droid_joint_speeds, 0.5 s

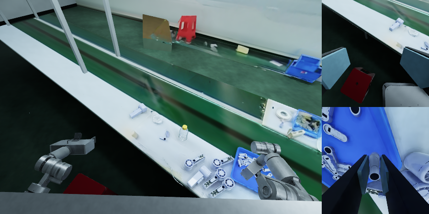R joints 132 -94 110 28 -17 -68 -41, 387 -474 74, -1 0 -100, -56 83 1, 17. L joints -79 -90 107 -108 19 54 -24, 468 404 259, 72 1 -70, 4 -100 2, 82. Torso joints 253. Base. Camera 71 -1 962, 67 2 -74, 3 -100 0

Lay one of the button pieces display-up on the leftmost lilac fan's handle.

[-0.10, -0.07, 0.04, 0.39, -0.01, -0.25, 0.12, 0.86, 0.00, 0.00, 0.00, -0.01, 0.00, 0.01, 0.00, 0.00, 0.000, 0.000, 0.000, 0.000]
